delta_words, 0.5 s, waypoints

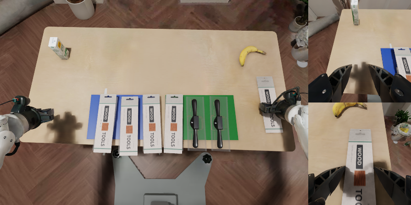R 507 840 242, 0 86 50, 100 -1 2, 74. L -427 714 187, 1 86 50, 100 0 -1, 42. Camera 854, -1 96 29, 100 1 0

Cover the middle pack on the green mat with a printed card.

R up 15 close 7 L right 0 open 1
